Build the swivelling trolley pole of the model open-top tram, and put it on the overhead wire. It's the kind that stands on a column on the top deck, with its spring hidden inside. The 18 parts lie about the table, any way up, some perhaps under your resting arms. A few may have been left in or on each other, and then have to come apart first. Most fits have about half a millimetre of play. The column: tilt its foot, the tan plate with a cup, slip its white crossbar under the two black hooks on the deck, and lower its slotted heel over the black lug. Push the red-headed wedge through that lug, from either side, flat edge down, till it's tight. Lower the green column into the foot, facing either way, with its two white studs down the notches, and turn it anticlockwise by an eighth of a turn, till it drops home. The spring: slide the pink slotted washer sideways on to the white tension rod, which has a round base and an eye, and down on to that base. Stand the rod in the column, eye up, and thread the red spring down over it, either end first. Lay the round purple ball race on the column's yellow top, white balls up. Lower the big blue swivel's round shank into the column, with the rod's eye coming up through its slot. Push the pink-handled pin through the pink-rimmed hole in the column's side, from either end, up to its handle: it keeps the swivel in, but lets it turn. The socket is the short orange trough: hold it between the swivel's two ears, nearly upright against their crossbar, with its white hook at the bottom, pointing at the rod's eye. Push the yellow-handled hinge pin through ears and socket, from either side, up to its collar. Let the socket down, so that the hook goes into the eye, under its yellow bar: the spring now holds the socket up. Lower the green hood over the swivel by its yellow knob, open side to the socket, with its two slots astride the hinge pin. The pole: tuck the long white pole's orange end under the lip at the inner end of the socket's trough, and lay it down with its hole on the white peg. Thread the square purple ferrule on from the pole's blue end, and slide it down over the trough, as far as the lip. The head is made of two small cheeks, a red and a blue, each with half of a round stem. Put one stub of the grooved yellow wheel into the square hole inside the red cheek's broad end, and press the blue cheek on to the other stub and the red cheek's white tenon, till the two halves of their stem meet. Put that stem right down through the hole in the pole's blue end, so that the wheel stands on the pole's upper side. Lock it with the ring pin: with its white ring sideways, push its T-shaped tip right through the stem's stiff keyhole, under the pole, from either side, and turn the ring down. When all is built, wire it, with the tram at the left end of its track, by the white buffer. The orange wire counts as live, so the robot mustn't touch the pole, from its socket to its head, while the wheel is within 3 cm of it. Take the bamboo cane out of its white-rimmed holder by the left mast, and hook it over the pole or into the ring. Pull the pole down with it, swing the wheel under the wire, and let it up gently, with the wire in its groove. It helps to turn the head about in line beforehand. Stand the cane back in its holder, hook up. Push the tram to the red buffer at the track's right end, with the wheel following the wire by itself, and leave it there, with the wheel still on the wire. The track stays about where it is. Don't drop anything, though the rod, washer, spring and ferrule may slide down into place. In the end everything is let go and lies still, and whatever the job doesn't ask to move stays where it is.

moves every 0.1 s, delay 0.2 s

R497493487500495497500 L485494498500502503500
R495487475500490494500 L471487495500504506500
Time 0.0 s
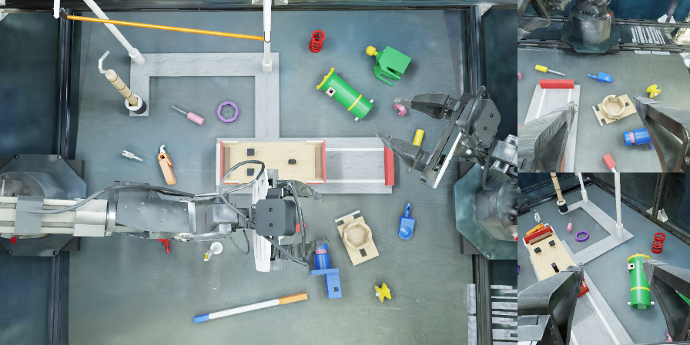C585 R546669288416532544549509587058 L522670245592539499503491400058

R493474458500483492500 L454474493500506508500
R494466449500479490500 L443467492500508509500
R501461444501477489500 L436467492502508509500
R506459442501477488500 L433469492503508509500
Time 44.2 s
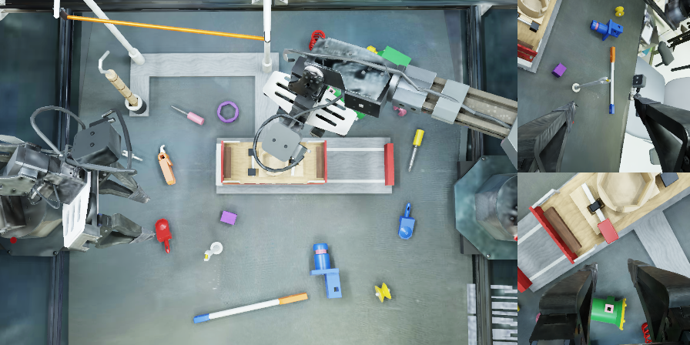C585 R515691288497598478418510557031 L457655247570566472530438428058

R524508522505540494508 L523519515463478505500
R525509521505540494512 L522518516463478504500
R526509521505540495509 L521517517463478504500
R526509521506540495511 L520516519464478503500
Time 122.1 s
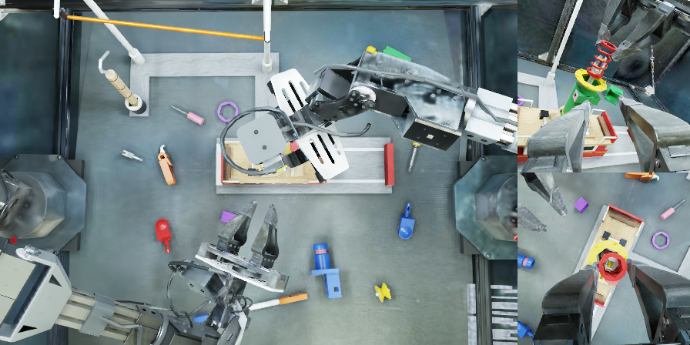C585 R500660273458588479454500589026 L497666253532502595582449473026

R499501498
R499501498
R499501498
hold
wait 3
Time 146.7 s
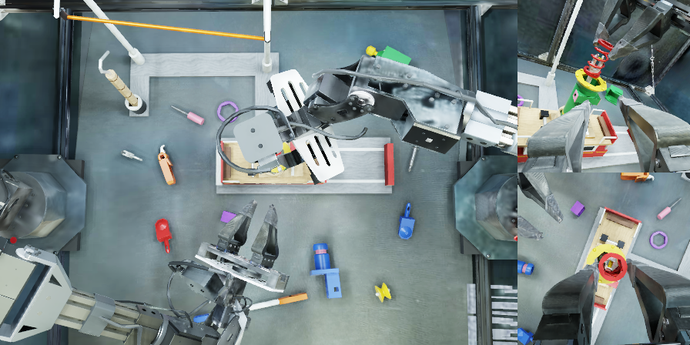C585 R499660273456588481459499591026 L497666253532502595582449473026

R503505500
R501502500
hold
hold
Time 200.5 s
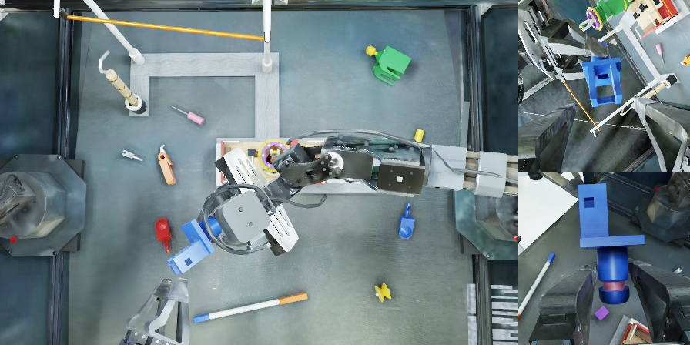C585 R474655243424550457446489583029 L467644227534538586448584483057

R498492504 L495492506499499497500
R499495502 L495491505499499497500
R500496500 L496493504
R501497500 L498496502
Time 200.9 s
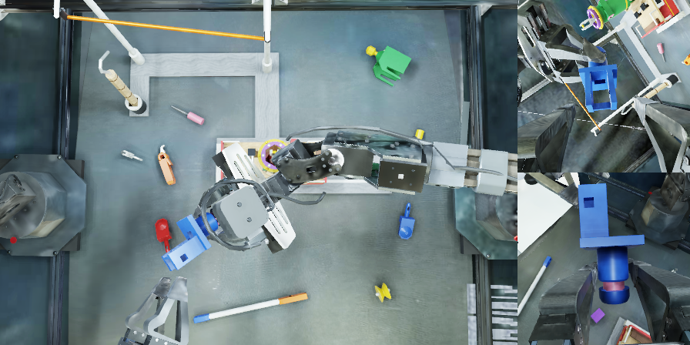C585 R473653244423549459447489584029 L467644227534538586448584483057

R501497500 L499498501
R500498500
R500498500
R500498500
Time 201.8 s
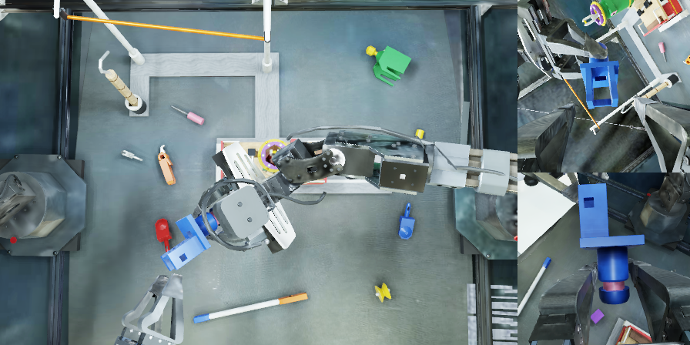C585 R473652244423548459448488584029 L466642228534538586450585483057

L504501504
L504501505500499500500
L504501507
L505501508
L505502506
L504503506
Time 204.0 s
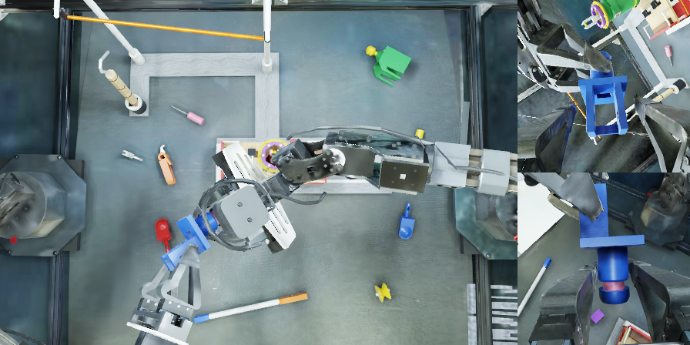C585 R473652244423548459448488584029 L470646237533538586450585482057

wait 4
L500500500500499500460
L500500500500499500460
L501500500500499500460
L501500499500500501465
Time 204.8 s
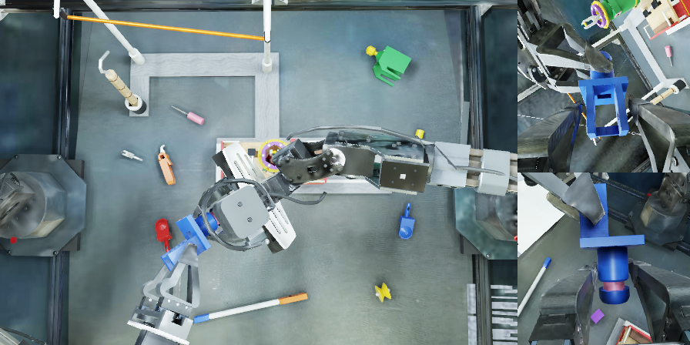C585 R473652244423548459448488584029 L470646238533538587450585482040

L501501499500500501465
L500500499500500501465
hold
hold
hold
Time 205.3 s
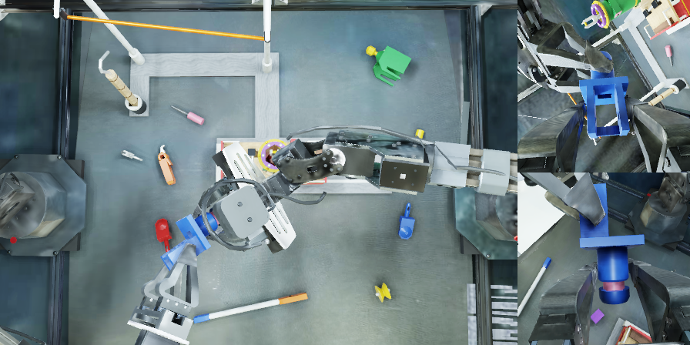C585 R473652244423548459448488584029 L470646238533538587450585482036

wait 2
R500502500500500500514
R500500500500500500510
R500502500500500500508
R501502499
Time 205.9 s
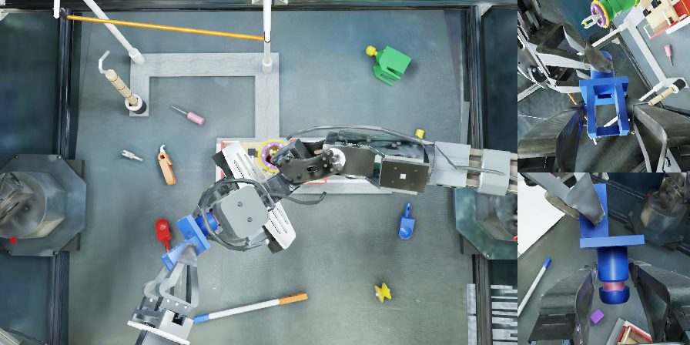C585 R473652244423548459448488584034 L470646238533538587450585482036

R501502500
hold
R509496504
R516492508
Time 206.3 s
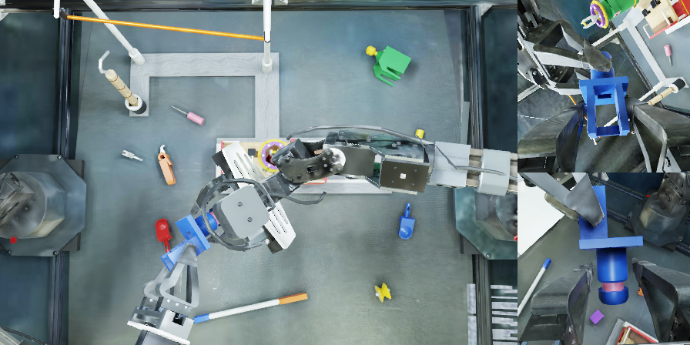C585 R473652244422548459448488584038 L470646238533538587450584482036

R522489511
R523489512
R531499516499514499500
R537507519496527498500
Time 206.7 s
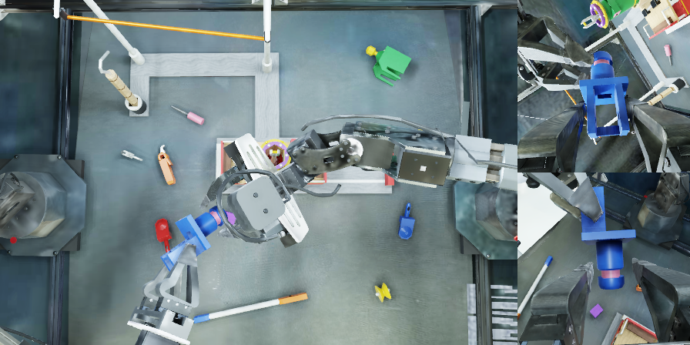C585 R478648247422547459448488585038 L470646238533538587450584482036

R540518520495535500500
R541528518495535502500
R542535518497532506500 L507498508499498508490
R544539519498529508500 L514496515498496516490
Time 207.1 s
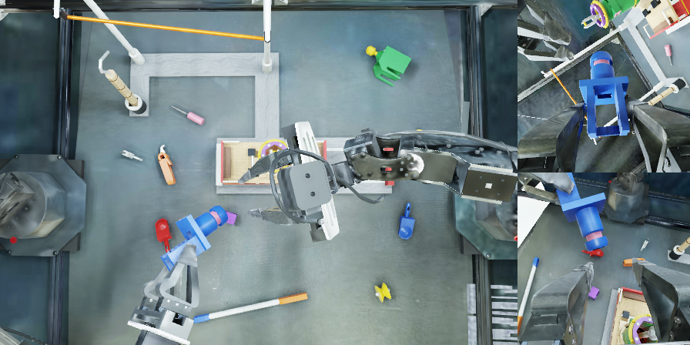C585 R491649256412545484479493598038 L470646238533538587450585482036

R548539521499525511500 L522494527494495524490
R550538520501521513500 L528493534491495529490
R547533515505514512500 L531492537488500531490
R543529510505510511500 L533491538485503530490
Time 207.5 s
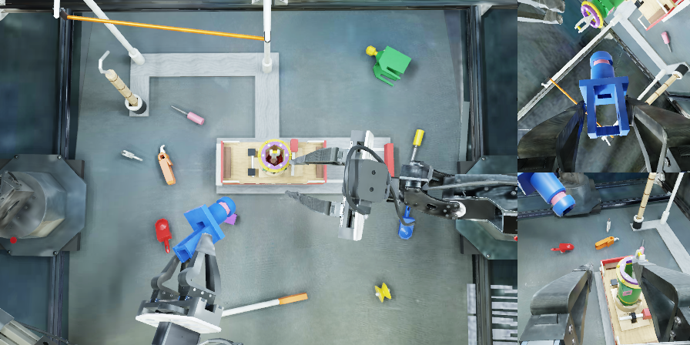C585 R507659264408534517517499598038 L476644242522547586432570479036

R527521504504504506500 L533491538483508527490
R512513499503500502500 L533491538482511524490
R502509496 L533490537482516521490
R500509496501499498500 L532490535482520519490
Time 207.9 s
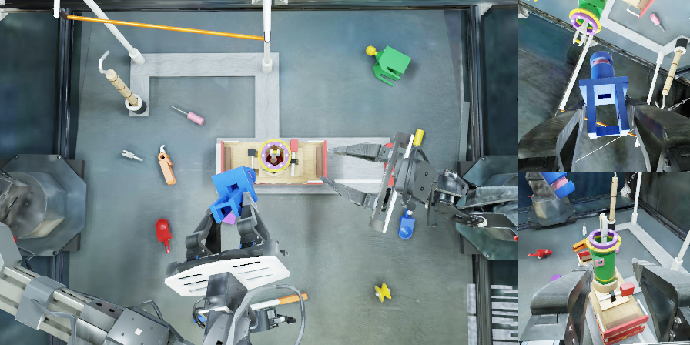C585 R520665268407520530530499595038 L488641256505565576409535476036

R500510496501499497500 L525491528481524517490
R500510495501498497500 L519492520481526516490
R499509496501498497500 L510498509487518510490
R500506498 L504506502493508504490
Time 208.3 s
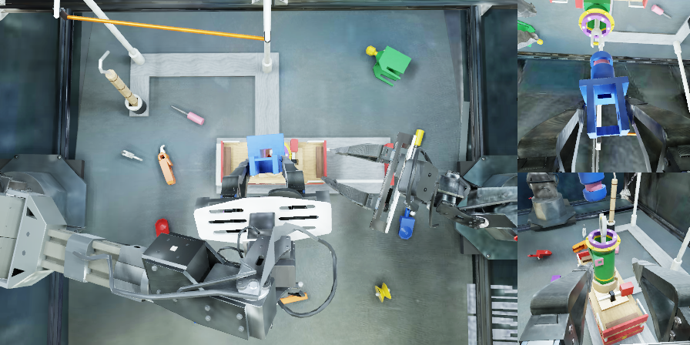C585 R521666268407520530530499595038 L498639267503581559400506498036

R500505499 L501509497496503500490
R500502499 L500509496497502500490
L498502498
L497495498498501498490
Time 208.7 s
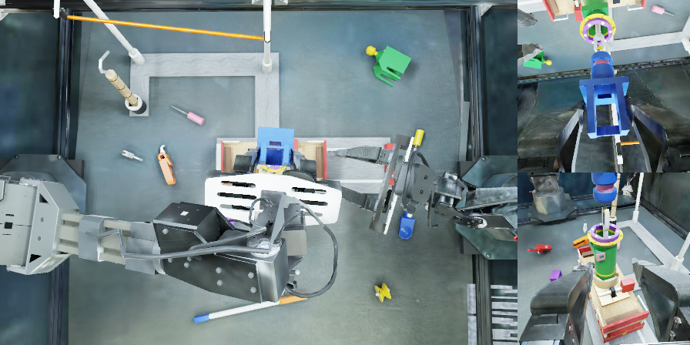C585 R521667267407522529529497596038 L500642269503585552400498508036

L496493499498500497490
L496492499499500497490
L496492499
L497492499
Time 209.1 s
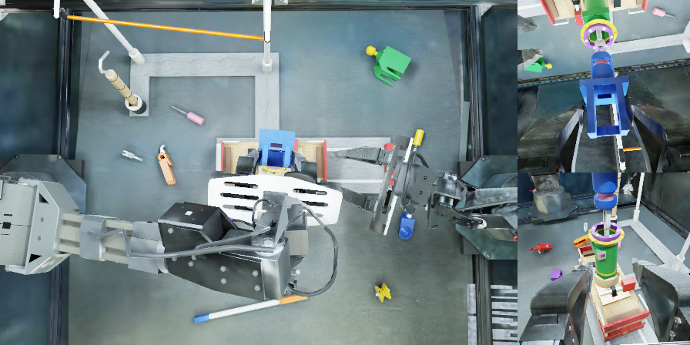C585 R521668267407522529529497596038 L501643269503585552400498509036

L497494499
L498497499
hold
hold
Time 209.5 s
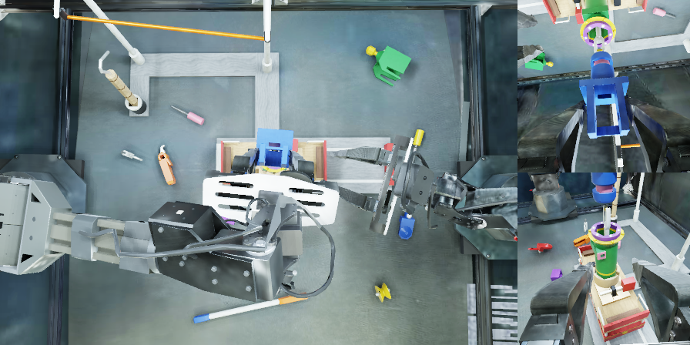C585 R521668267407522529529497596038 L500641269504586551400500509036

hold
hold
L502498501499497501490
L503496503498494502490
L504499503498495502490
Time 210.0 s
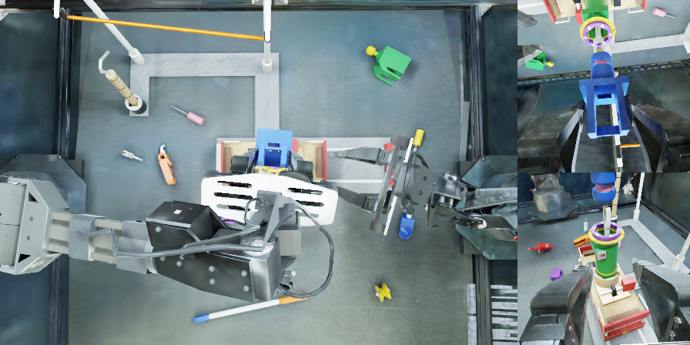C585 R521668267407522529529497596038 L500641269505586551400500509036

L503506504499497502490
L503509504
L503511502
L502512501
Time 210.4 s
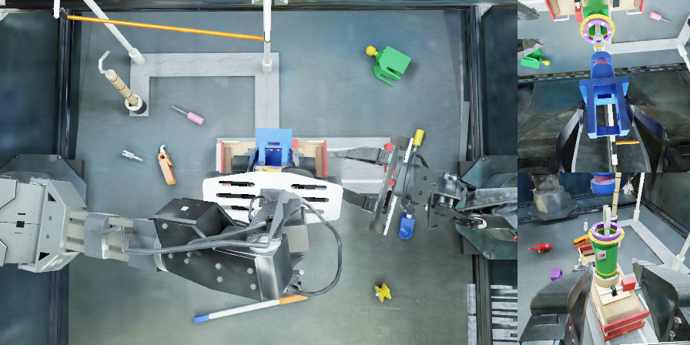C585 R521668267407522529529497596038 L500639269502587550400500504036

L501508502
L501504502
hold
L500500502
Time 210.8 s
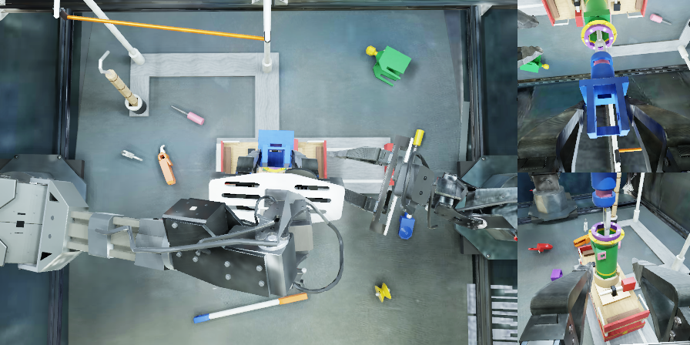C585 R521668267407522529529497596038 L501643269501587550400499504036

hold
L500500502
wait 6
L500498501501499500490
L500495501
L500494501501498501490
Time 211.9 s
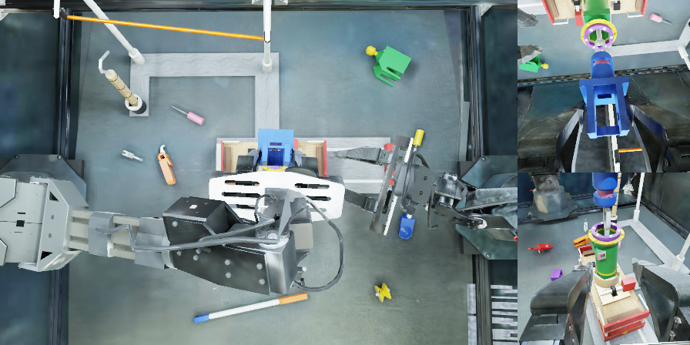C585 R521668267407522529529497596038 L501642270501587550400499504036

L501496501501497502490
L502503501
L502508501
L502510501
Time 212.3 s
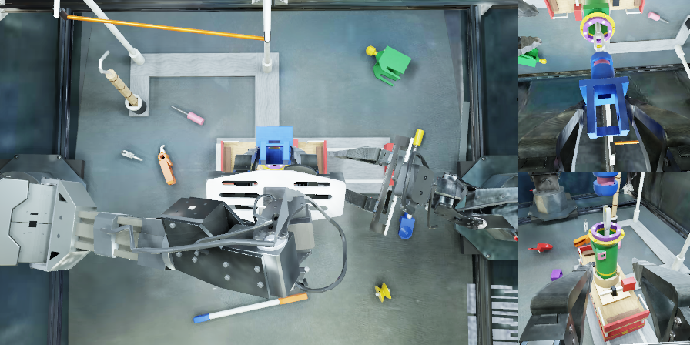C585 R521668267407522529529497596038 L500639270500586550400500500036

L501511501
L500507500
L499503500
hold
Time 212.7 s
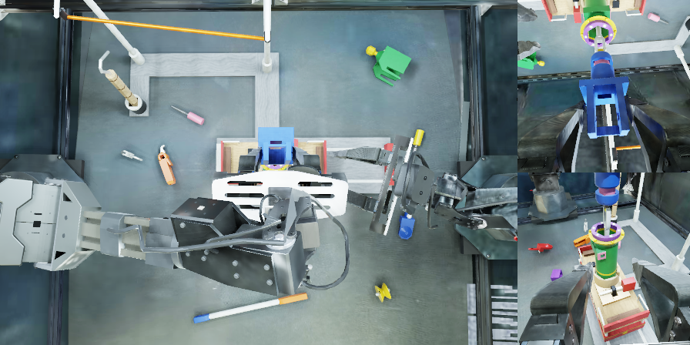C585 R521668267407522529529497596038 L501642270498586551400498500036

hold
hold
hold
hold
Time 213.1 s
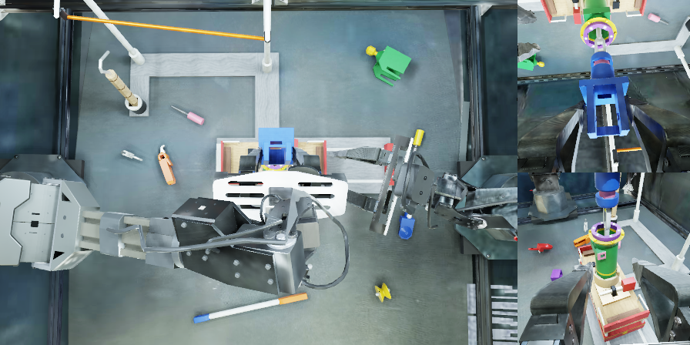C585 R521668267407522529529497596038 L501643270498586551400498500036

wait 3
L501500499
L502501499
L502503499
L501505499
L501506499
L500507499
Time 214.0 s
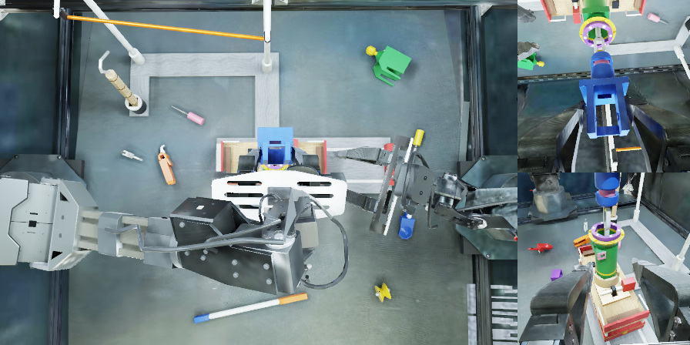C585 R521668267407522529529497596038 L501643270498586551400498500036

L500505500
L500505499
L500506499
L500506499
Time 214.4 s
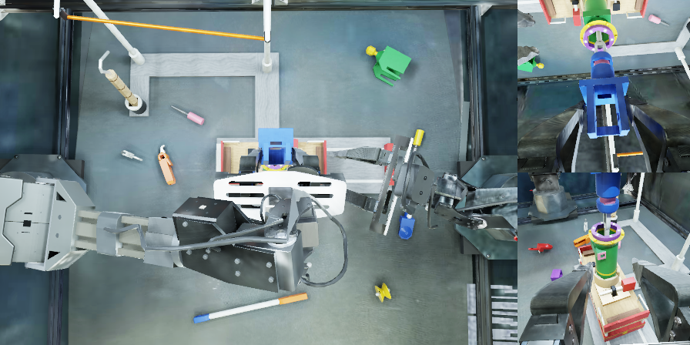C585 R521668267407522529529497596038 L501645270498586551400498500036

L501506499
L500505499
L500504499
hold
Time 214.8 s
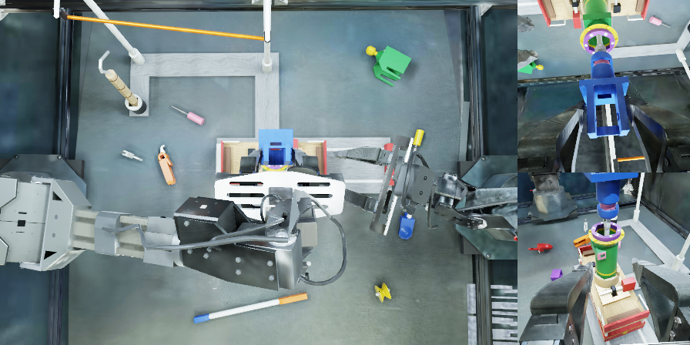C585 R521668267407522529529497596038 L501647270498586551400498500036

hold
hold
hold
L501502499
